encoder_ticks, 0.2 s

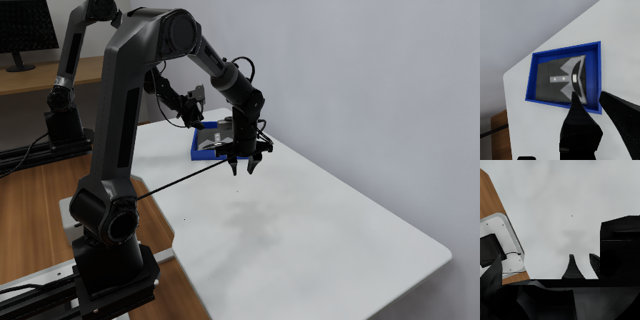R joints 23 116 -67 16 38 -59, 360 -119 157, 8 24 -97, 94 -35 0, 36. L joints -12 116 -43 -31 -21 51, 413 255 142, 64 5 -77, -36 -86 -36, 40. Camera -19 -734 602, 45 74 -50, 85 -52 0
2313,3364,1289,2226,2484,1373,36,1915,3371,1553,1694,1810,2626,40

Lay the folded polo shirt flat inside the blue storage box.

2313,3364,1289,2226,2484,1373,36,1977,3260,1497,1825,2084,2517,40
